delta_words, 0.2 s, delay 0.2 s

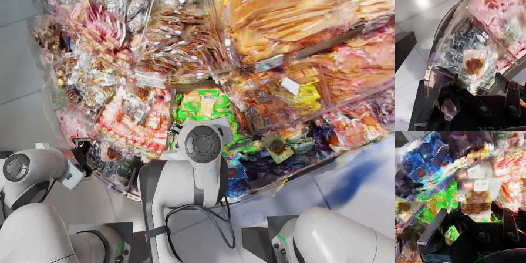R -17 858 238, -8 95 31, -89 -21 40, 65. L -366 1038 209, 22 94 26, -4 -26 96, 78. Camera 1852, 0 96 28, 100 0 0

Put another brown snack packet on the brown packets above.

R right 2 up 5 near 4 tipaway 0 close 1 L right 0 tipaway 0 close 1
